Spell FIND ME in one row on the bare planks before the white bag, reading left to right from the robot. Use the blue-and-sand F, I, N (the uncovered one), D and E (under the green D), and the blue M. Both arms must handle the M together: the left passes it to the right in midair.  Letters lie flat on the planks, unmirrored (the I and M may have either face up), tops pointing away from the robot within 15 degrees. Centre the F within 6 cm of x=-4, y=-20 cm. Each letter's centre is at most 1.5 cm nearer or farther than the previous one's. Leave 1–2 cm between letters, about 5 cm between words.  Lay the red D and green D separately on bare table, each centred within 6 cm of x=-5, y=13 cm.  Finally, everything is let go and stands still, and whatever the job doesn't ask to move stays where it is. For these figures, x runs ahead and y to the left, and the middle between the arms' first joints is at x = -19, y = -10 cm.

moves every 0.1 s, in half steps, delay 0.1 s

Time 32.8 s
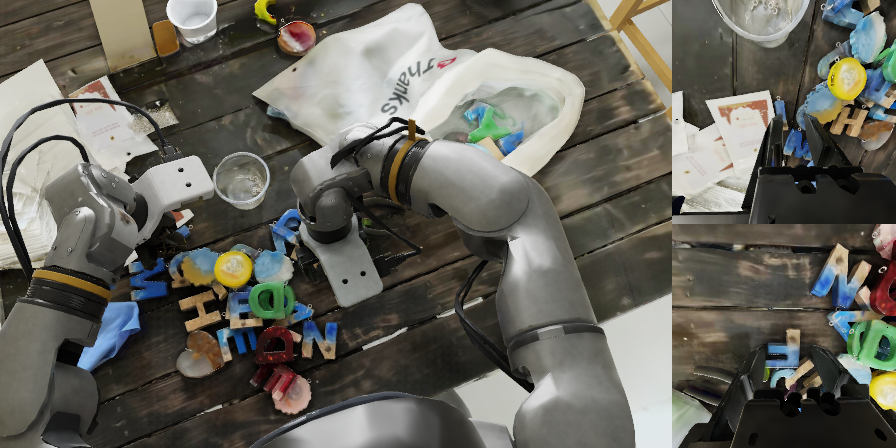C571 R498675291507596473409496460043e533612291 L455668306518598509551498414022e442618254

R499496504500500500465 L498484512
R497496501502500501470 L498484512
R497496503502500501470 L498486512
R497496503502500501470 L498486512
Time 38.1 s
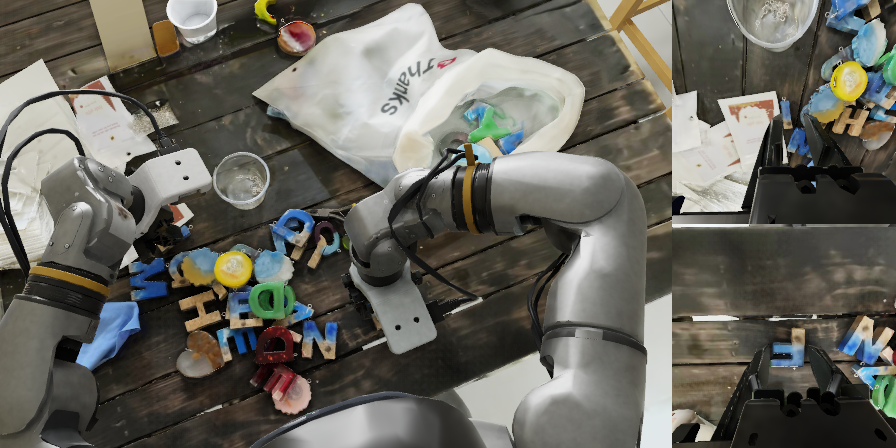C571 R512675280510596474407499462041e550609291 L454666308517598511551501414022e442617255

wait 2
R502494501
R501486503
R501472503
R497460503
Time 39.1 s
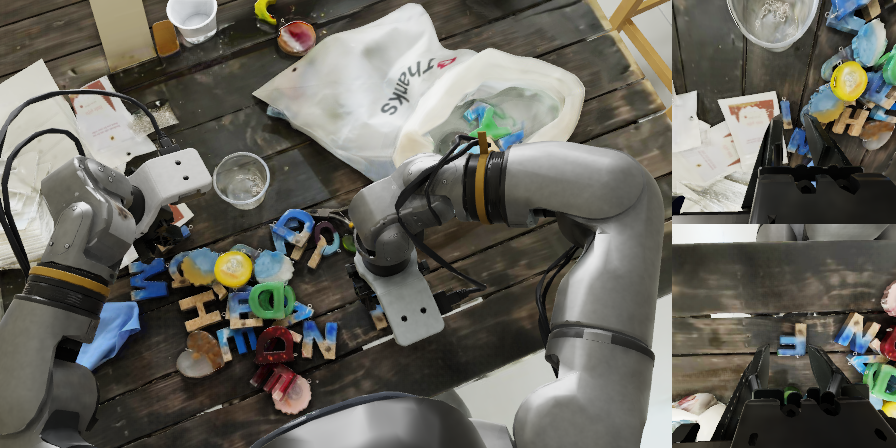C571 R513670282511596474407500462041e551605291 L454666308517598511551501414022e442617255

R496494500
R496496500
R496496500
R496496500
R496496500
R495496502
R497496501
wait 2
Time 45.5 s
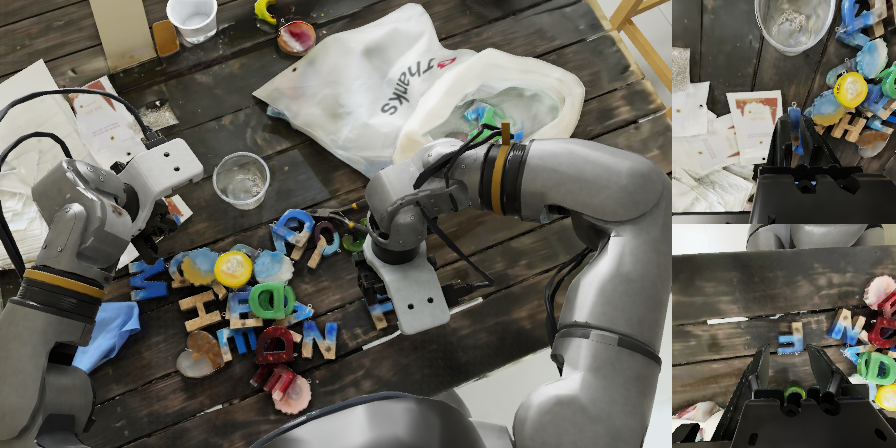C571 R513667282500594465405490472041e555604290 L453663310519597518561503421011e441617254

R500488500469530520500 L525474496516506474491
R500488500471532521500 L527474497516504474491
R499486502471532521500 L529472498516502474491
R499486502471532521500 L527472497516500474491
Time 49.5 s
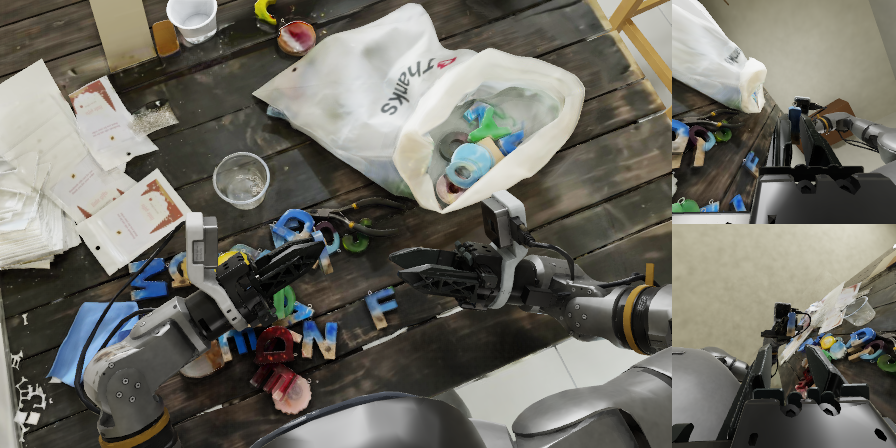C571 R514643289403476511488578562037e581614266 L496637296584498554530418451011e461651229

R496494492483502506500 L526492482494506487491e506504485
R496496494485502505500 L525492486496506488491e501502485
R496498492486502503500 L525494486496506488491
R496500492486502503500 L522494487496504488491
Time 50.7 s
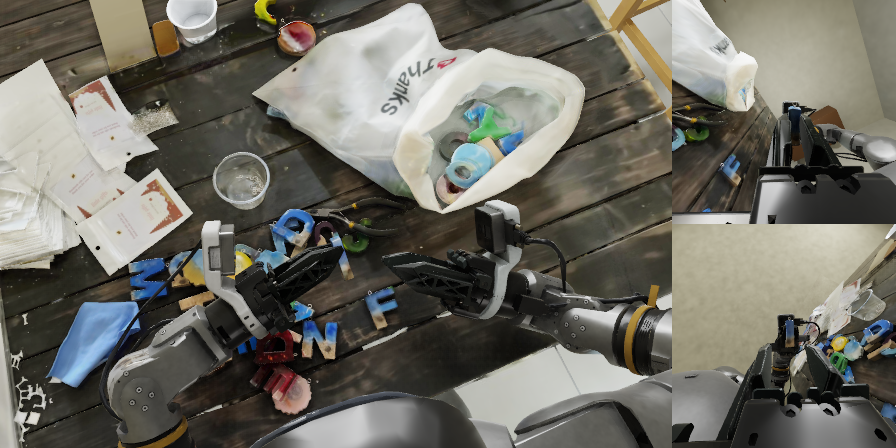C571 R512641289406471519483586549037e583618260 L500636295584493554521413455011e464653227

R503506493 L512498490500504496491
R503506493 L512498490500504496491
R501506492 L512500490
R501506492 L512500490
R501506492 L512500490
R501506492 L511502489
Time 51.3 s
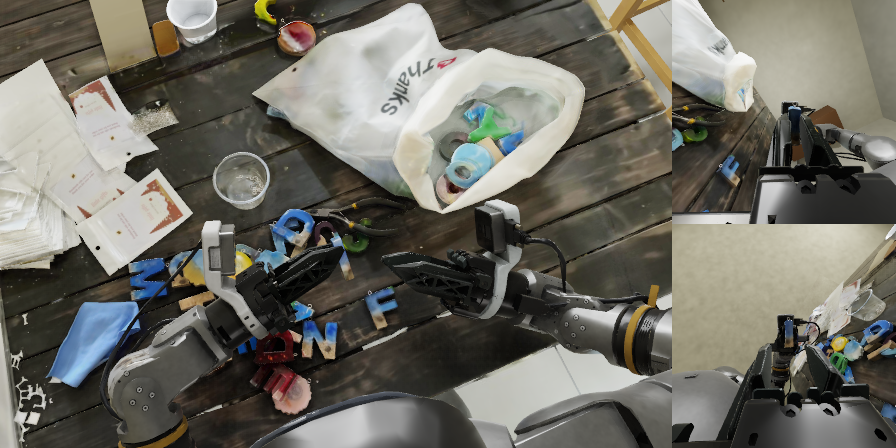C571 R512641289406471519484586549037e583618260 L500636294584492553521414454011e464653227

R503506493 L510502491
R501506492 L510500491
R501504492 L512500492
R500504494 L512500492
R500504494 L512502492
R502504494 L510502491
R502504494 L510502491
R502504494 L512500492
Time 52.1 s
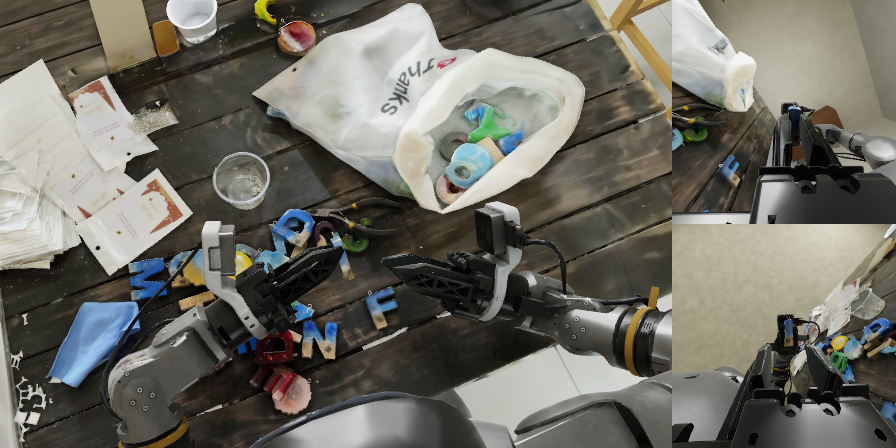C571 R512641288406471520484586548037e583618260 L500636294584492553521414454011e464653227

R502504494 L512500492
R500504494 L512502492
R500502496 L511500489
L511500489
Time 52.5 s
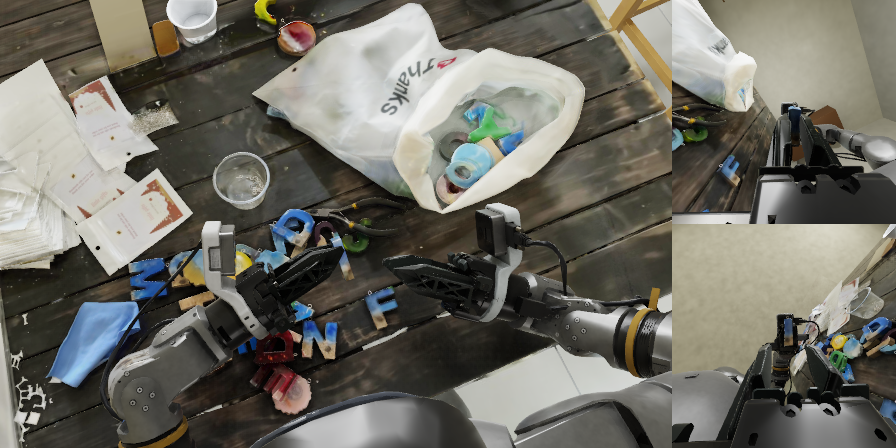C571 R512641288406472520484587547037e583618260 L500636294584492554521414454011e464653227

L512500490
R495502496 L512500490
R491502497501498498500 L511500489
R482500497 L510500491
R476498495502496501500e496524488 L512500490
R472498494504496501500e495528485 L512500490
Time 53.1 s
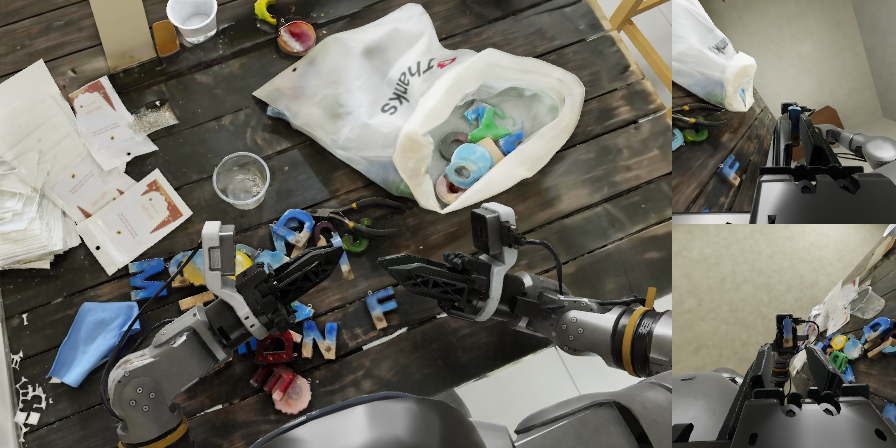C571 R510641288406472520484587547037e582619260 L500636294584492554521414454011e464653227

R474496495504496500500 L511500489
R484498498505496498500 L511500489
R484496496 L512500490
R482496496e497518486 L512500490
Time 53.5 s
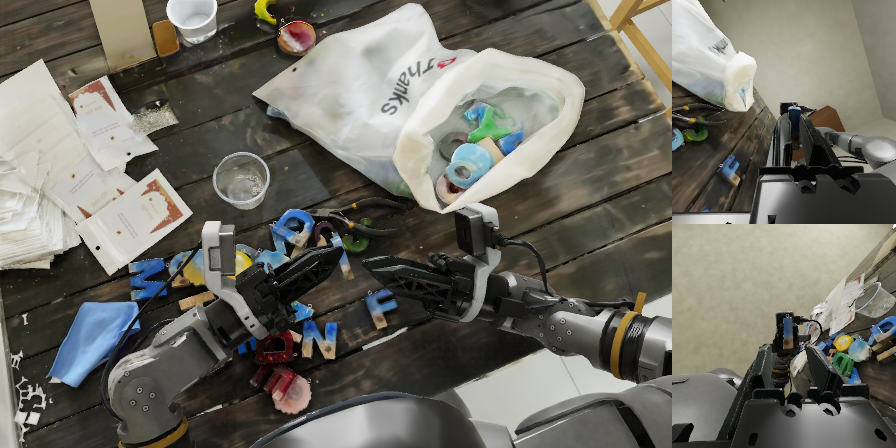C571 R507641288406472518483586548037e582622258 L500636294584492554521414454011e464653227

R483496494e496522483 L511500489
R489496496 L511500489
R491496497 L512500490
R489496494 L512500490
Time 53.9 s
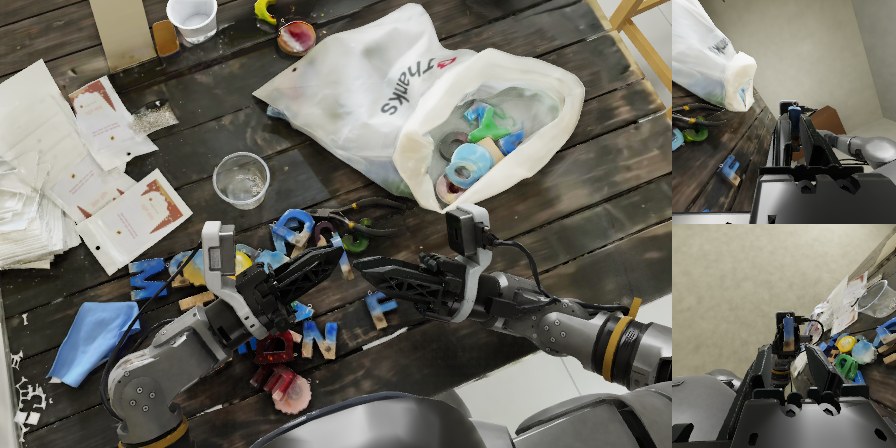C571 R504641287406472518483586548037e581625256 L500636294584492554521414454011e464653227

R488496493 L511500489
R489496494e495516485 L511500489
R491496495e496518483 L512500490
R495496496503498499464 L512500490
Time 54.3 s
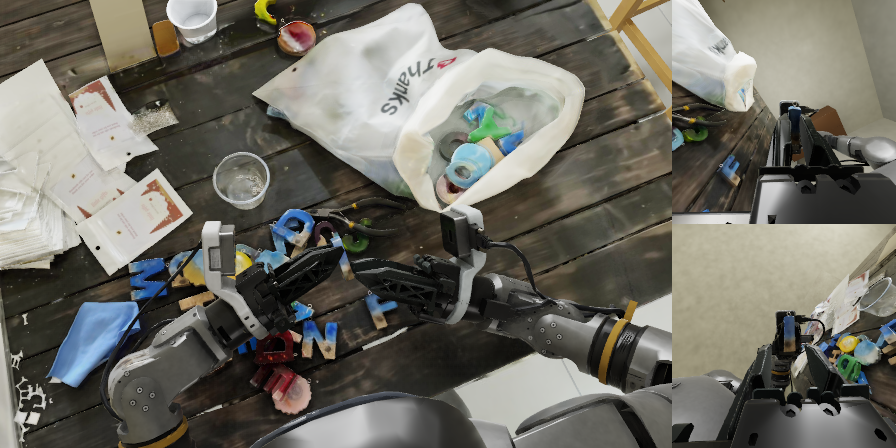C571 R503640287406471518483586547037e580626255 L500636294584492554521414454011e464653227

R496498499503498499464 L511500489
R497498497502498501479 L510500491
R498496495501498503491 L512504492
R498496495501498503491 L512502492
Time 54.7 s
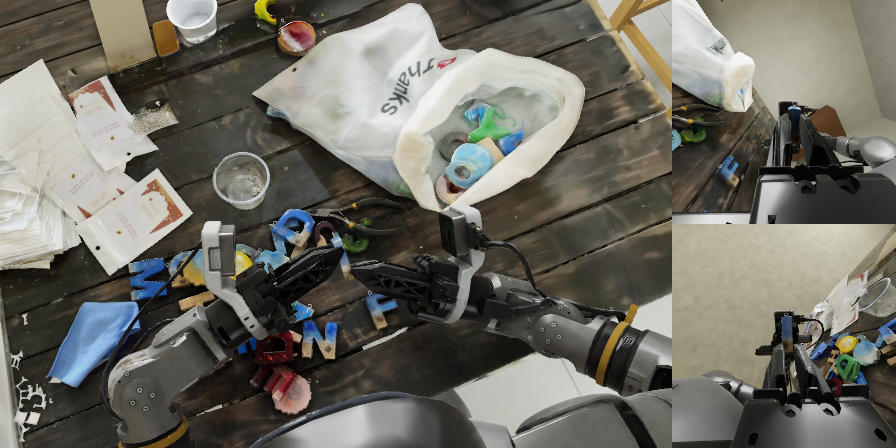C571 R503641287406472518484586548010e580627254 L500636294584491553520414454011e464653227

R498496495501498503491 L512502492
R498496495 L510504491
R498496495 L510504491
R498496495 L512504492
R498496495 L512502492
R498496495 L512504492
R498496495 L512504492
R498496495 L512504492
R498496495 L512504492
R498496495 L512504492
R500498496 L512504492496504499520
R500498496 L512504492496504499520
L512504492496504499514
R501504503 L512498490
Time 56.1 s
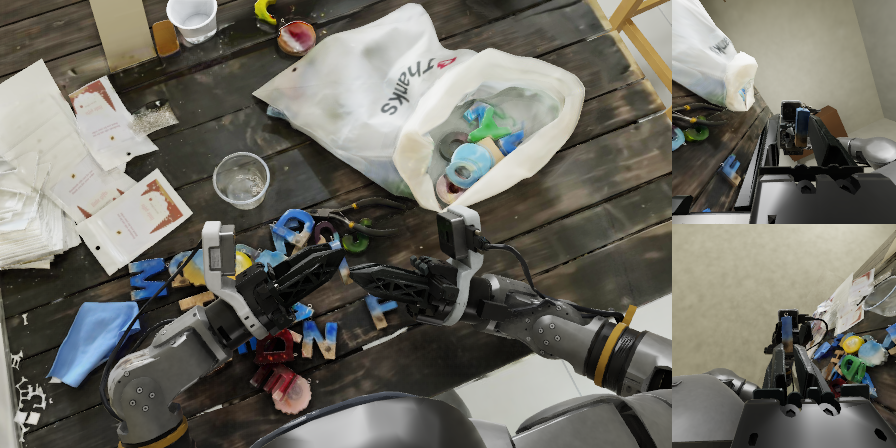C571 R502640286406470516481586548010e580628254 L500636295584493554521413455028e464653227

R500504504 L512498490500504496500
R500504504 L511498489500504496500
R500504504 L511498489500504496500
R509504505 L497500484
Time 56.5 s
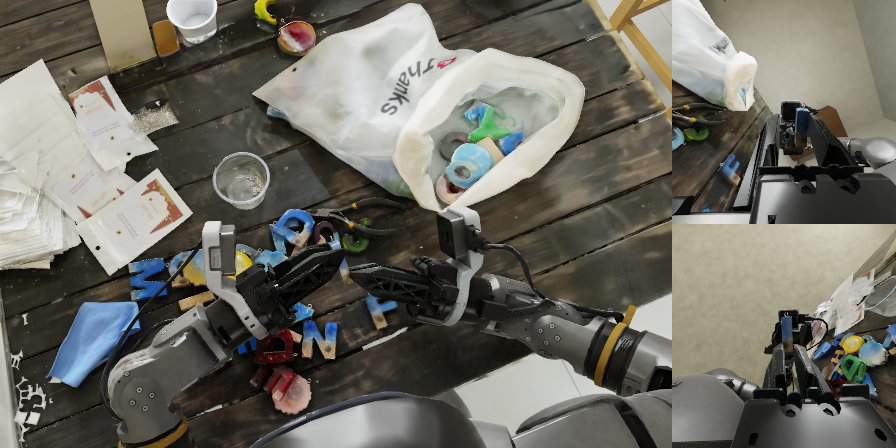C571 R502640286406470516481586548010e580627254 L500636294584492554521413455029e464652226

R514504507 L482500480
R523504513498504493491 L477500476510504502500
R528504517497506490491 L479500477523504506500
R524504515497510486491e514482480 L483506483533502514500
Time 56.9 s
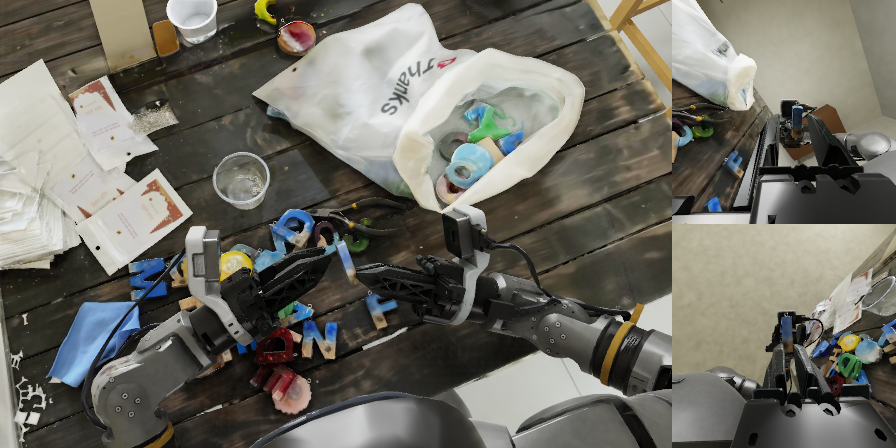C571 R504640286405473516484586548010e581626254 L496636293584491553522416451029e461652225

R517500513497512484491e514484475 L488508485538504518500
R513500511499512480491 L493510485539506521500
R512500509499510478491 L495512485539506521500
R514502509498510478491 L497514486539506521500
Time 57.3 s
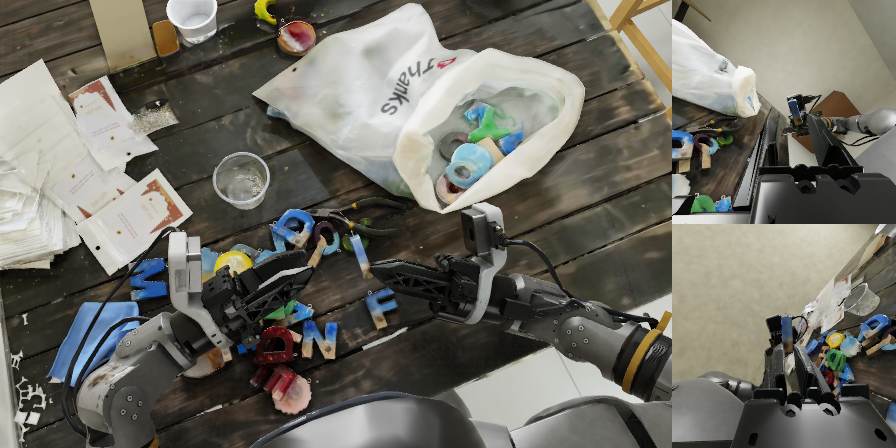C571 R508641288404483522495588547010e584622251 L492635291586490549530432433029e456650223

R513502511497510480491 L496516488537508520500
R514502514497510480491e509480486 L498516489539510521500
R515504512497508480491e508482484 L498516489539510521500
R515506510495506479491 L497516490539510521500
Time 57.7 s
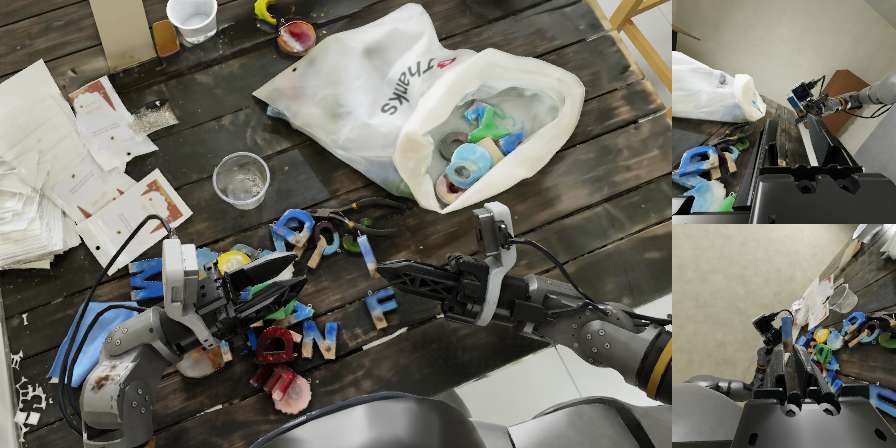C571 R511642288404496526509589545010e586616249 L491636290590490543535455418029e453649222

R514506509498504478491 L497518490538512523500
R515508510495506479491 L499518491537514522500
R516508508497506480491 L500520489537514522500
R516510508497506480491e504482489 L500520489537516520500
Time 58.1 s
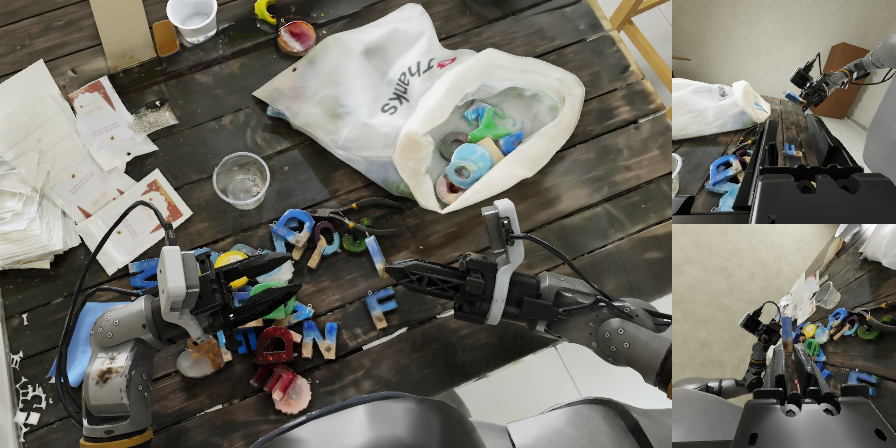C571 R513644288404510527521588543010e587612248 L490637289593493535533481408029e452648225

R515510510498506478491e503486486 L500520489537516520500
R519512507498504478491 L502518490537518520492
R519516505498502476491 L503518491535518521492e482486519
R519518505500502477491 L503518491535520521495e479482522
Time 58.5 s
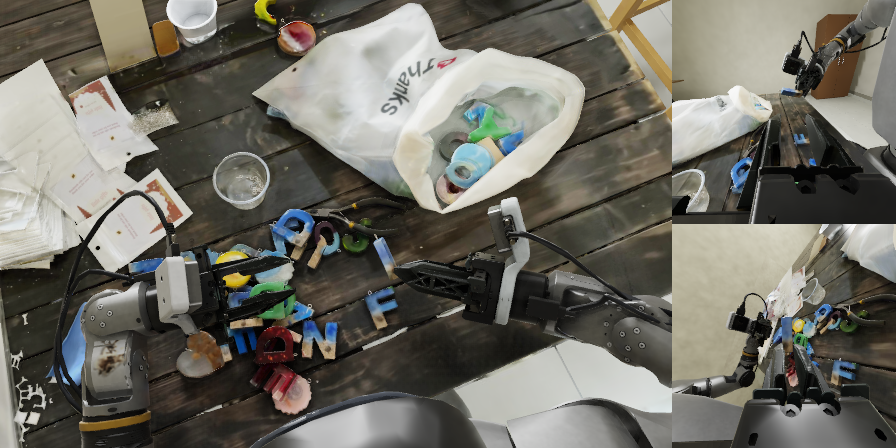C571 R516646288407523529533585542010e588608247 L490638287597499525525507403024e451647228

R519520505502502477491 L504518489534522519500
R520522503502500477491e502498490 L504516489534522517500
R519524501502500477491e500502487 L502518490534520519500
R520528499503500475491 L503520491532522523500e488480526
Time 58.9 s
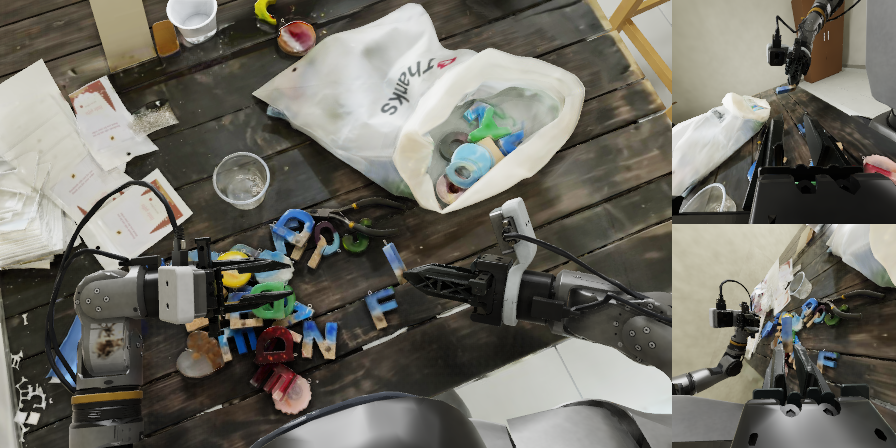C571 R519649288410534528543580542010e588605246 L490640286599508514510531405021e448644234

R520532499503498475491 L503520493532524523500e479470528
R518530498503500475491 L502520490530526522500
R518530498503500475491 L504518489529524519500
R516526497505502476491 L504518489527524521500
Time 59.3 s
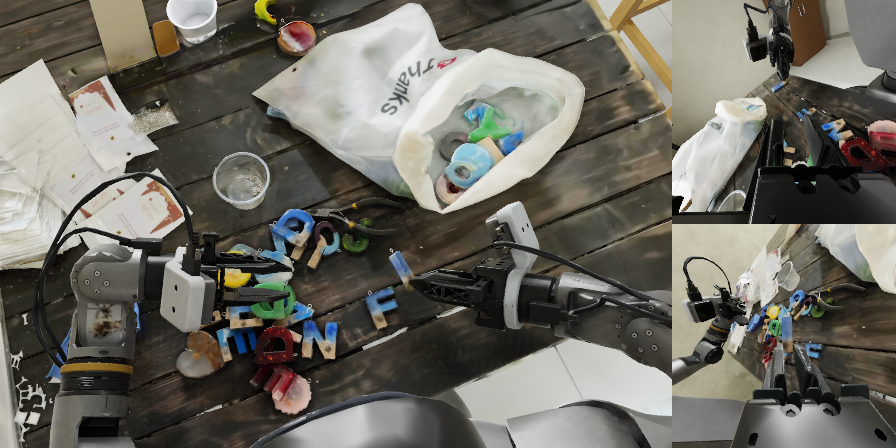C571 R522654287415546527553573544010e588605246 L490643285597523503491550414021e445639240

R515524501505504474491e501504492 L502516490527526521500
R515522501505504476491e501506492 L501516492527526521500
R513522499505504476491 L501518492526526522500
R513522500505504476491 L501518492523526524500
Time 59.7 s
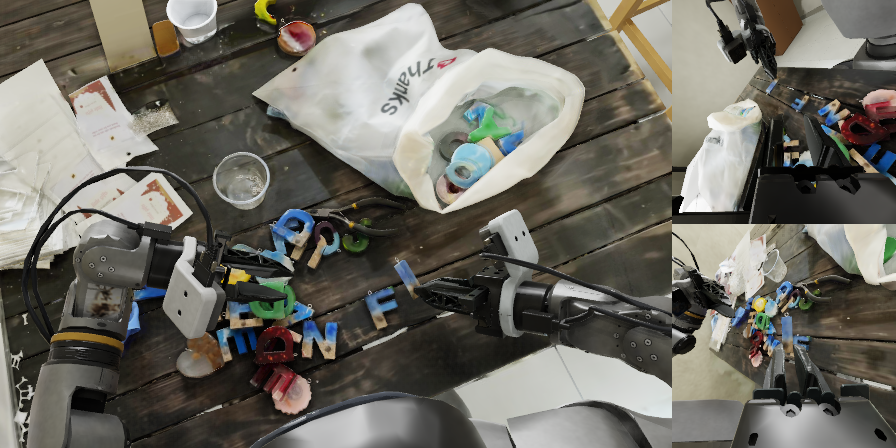C571 R524657286423556529563564545010e588605245 L491646283592538493470562427021e443633245

R513520500505506476491 L499518491523526524500
R513520499505506476491 L497520490522526527500
R511518498505506476491 L496520492522526527500
R511518500505508476491 L496520494521526529500
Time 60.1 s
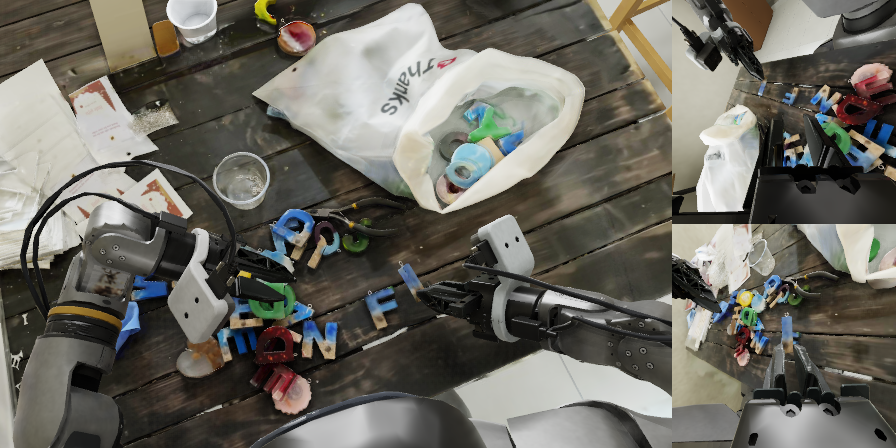C571 R526660286431565533572553545010e588605245 L491648282584553486449565444021e443628250

R511518500505508476491 L496520494521526529500
R508516501504508478491 L498520493520526531500
R509516499504508478491 L500516494520526531500
R509514499504508478491 L500516496518526532500e501466520
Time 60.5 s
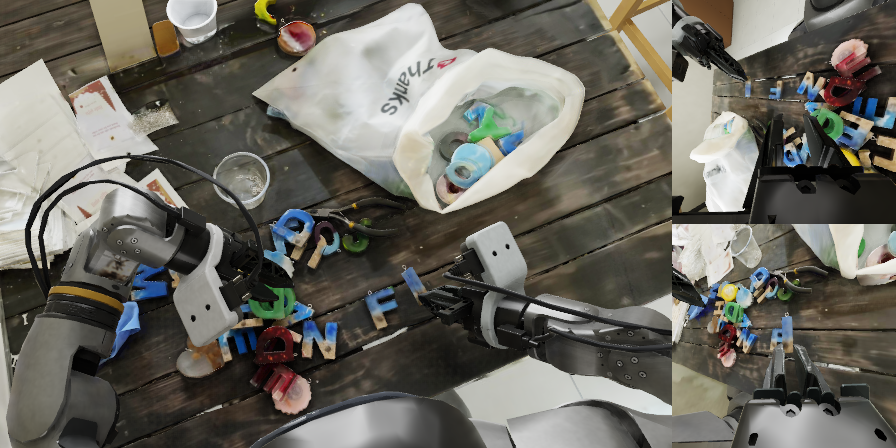C571 R527662285442572537579541544010e588606246 L490652281569570483430560462021e444623253

R511516498504508478491 L500516496518526532500e503462520
R511516498504510478491e497524503 L498520493515526533500
R510516495504510478491 L499522491513526533500
R509516493505508476491 L497516497513524535500
